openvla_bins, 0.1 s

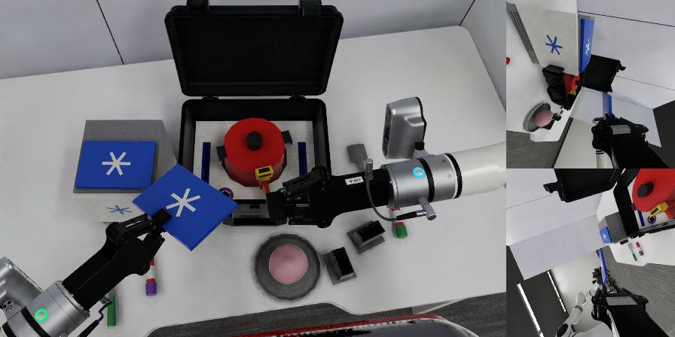R 32 47 554, -98 18 0, 13 72 69, 21. L -118 68 575, 68 -61 41, -15 -66 -74, 8. Camera 827, 0 -42 -91

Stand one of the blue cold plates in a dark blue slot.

128 128 128 128 128 128 91 136 131 121 126 137 139 0
